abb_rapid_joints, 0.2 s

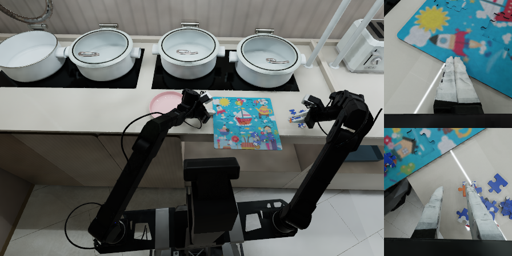R joints -34 132 -109 63 43 -84, 401 -462 55, 40 53 -74, 79 -61 -1, 32. L joints -36 151 -118 -1 -26 17, 490 -101 14, 36 -79 -50, -91 -41 -1, 0. Camera -113 44 809, 54 -4 -84, -6 -100 0
T_ROB_R: MoveAbsJ [-34.3,131.6,-108.9,62.6,42.5,-84.1], vmax, fine, tool0;
T_ROB_R: g_MoveTo 32.3;
T_ROB_L: MoveAbsJ [-35.9,151.4,-118.1,-1.2,-26.4,16.7], vmax, fine, tool0;
T_ROB_L: g_MoveTo 0.0;

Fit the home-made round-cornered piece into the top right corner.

T_ROB_R: MoveAbsJ [-39.8,139.2,-123.6,66.2,42.4,-79.9], vmax, fine, tool0;
T_ROB_R: g_MoveTo 33.0;
